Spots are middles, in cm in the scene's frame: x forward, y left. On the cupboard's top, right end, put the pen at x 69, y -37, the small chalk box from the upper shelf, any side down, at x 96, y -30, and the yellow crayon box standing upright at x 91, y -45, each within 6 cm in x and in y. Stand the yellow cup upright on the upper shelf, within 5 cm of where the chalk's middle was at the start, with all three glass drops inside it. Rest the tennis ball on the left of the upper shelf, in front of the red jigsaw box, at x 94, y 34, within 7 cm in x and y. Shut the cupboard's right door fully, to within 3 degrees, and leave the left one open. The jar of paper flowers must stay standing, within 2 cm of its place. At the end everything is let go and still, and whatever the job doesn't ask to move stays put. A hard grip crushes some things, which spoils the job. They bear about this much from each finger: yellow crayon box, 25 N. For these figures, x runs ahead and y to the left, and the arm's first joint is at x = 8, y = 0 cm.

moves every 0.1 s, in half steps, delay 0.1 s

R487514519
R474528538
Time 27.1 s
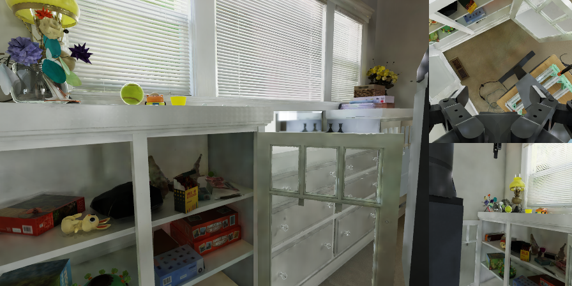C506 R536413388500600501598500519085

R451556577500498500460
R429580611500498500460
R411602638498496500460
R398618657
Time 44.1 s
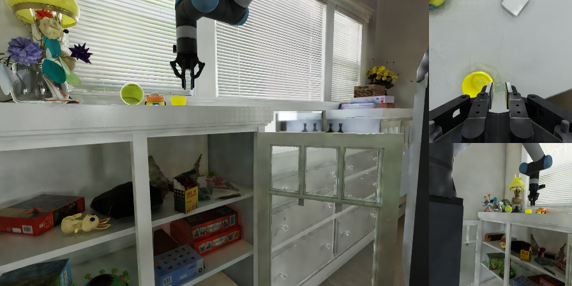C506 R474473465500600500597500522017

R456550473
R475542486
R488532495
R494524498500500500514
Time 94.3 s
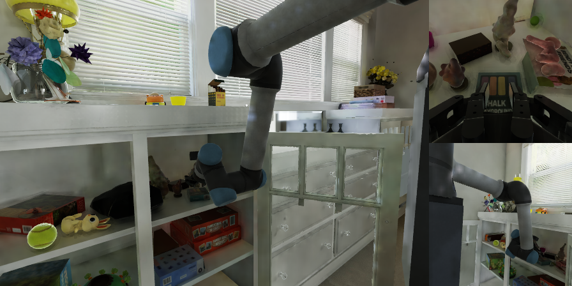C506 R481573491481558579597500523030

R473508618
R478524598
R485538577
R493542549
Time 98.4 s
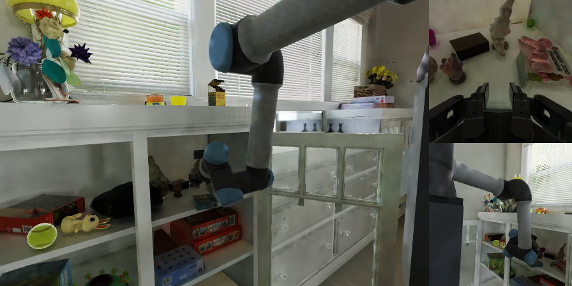C506 R486569484480556581596496526030

R579468385558454442500
R590482370566450436500
R595490360570448431500
R595500360572446429500
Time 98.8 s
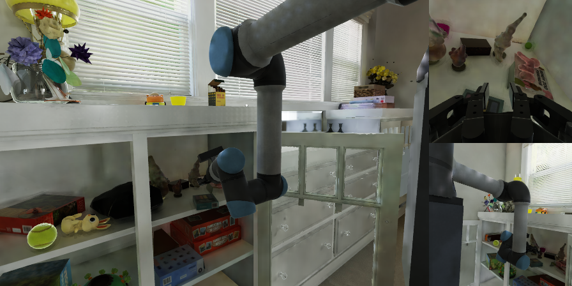C506 R494563472475541588587469539030

R594504364572446427500
R577522387572446427500
R560538410571446425500
R537560446571446425522
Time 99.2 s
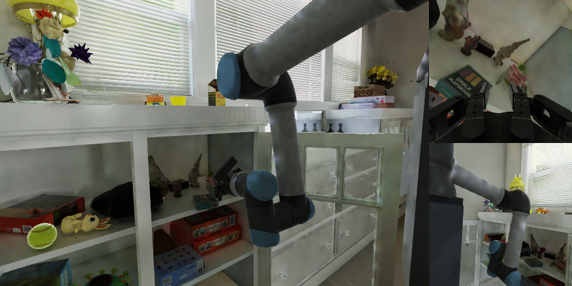C506 R504563457464523590563435542030

R516578473574446427522
R502590494572446429522
R494594504570448431522
R493588508560454440513
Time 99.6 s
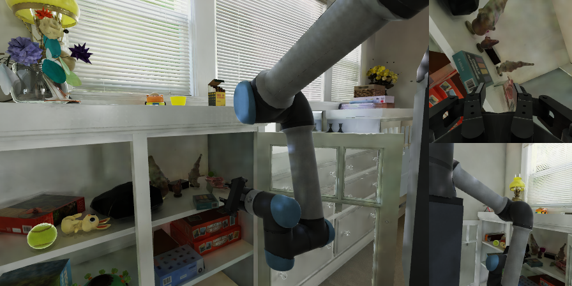C506 R506571453448510585530409529045

R493580508553460447500
R496564506541470459500
R498552504532476468500
R500536502521484479500
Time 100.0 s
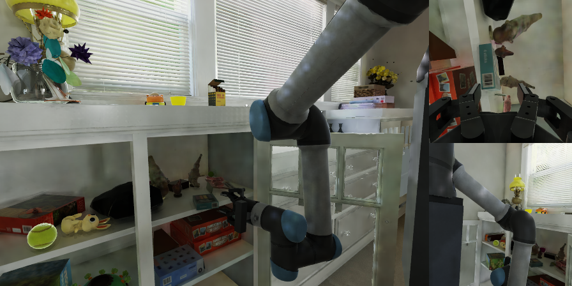C506 R505579454435504576505401509052

R502526500511492487500
R504518500505496492500
R504514498
R504510498
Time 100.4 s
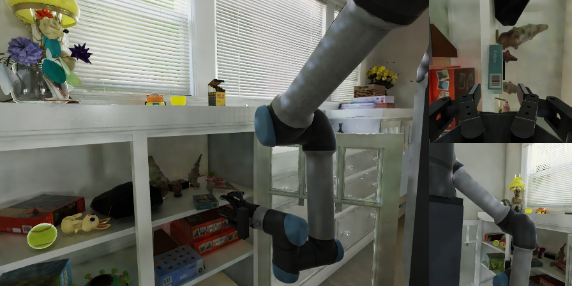C506 R504582454432503573498400502052

R504510498
R504508498
R504506498
R502502500
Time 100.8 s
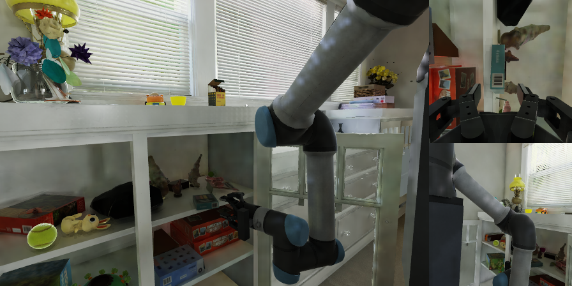C506 R505583454432503573497400502052

R502500500
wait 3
R483498517
R464498534
R451498549
R440498560
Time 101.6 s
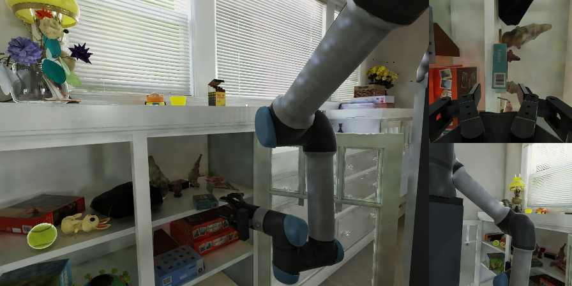C506 R504584455432504573497400503052

R442496558
R445496556
R459496541500500502460
R472496526500500502460
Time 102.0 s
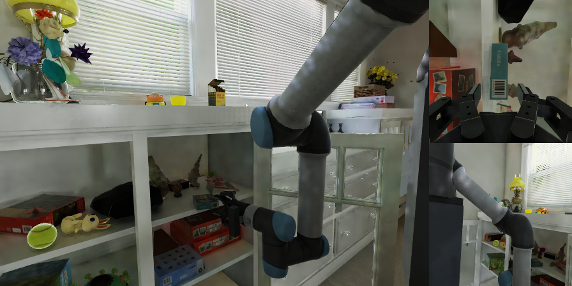C506 R498584462432504573497400503052

R483498515500500502460
R488498507
R492500503500498500460
R494500500500498500473
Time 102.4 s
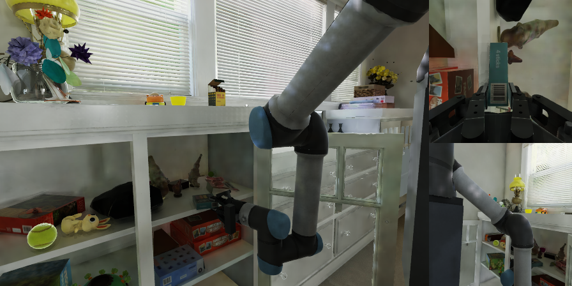C506 R495583465432504573498400503022

R496500498500498500482
R498500498500500500482
R498500498500500500482
hold
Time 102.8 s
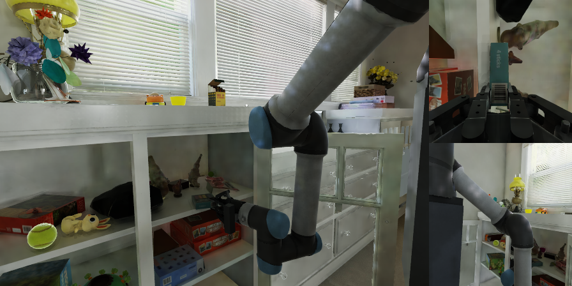C506 R495583465432504573498400503018

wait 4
R504480498
R504460498498502500490
R519420479484510501490
R532386462470518502490
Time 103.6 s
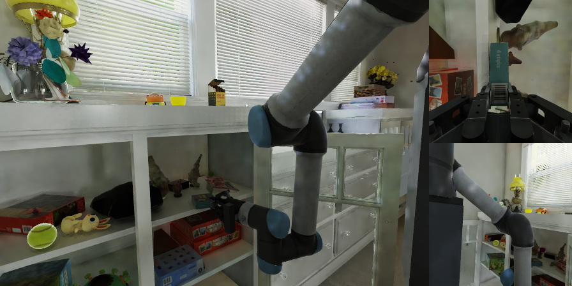C506 R495582464432504573498400504018

R548350439454528503490
R561324420442536504490
R570306405434540504490
R576294397428544505490
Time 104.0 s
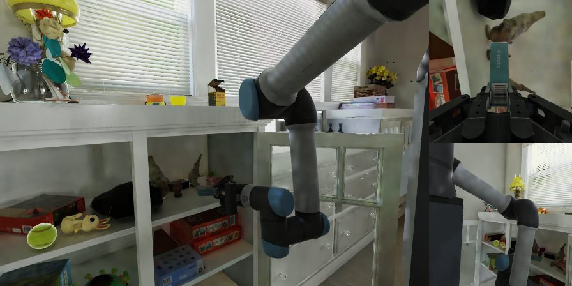C506 R500567458439517578500402521018

R577288393426544505490
R577286391424546505490
R569282395424548509490
R562280398425550513490
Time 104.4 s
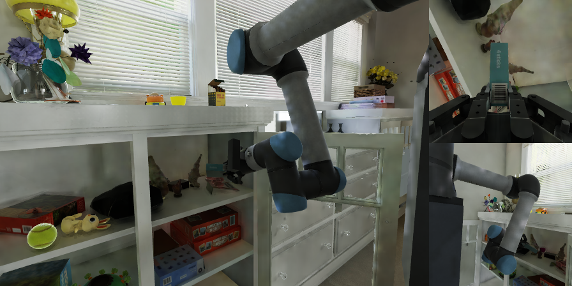C506 R508543446453540579508413549018

R542274409425554521490
R529270416425558525490
R507266427428562533490
R492264436430566537490
